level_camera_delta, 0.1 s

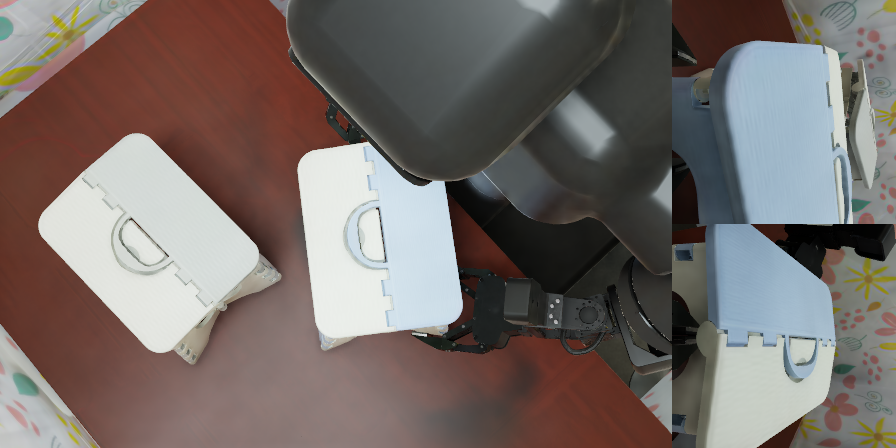R 39 1026 269, 14 43 -89, -99 0 -16, 0. L 110 1073 85, -91 39 12, 14 4 99, 68. Camera 1173, 0 98 18, 100 0 0

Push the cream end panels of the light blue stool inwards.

R500500500 L499500500501500501487
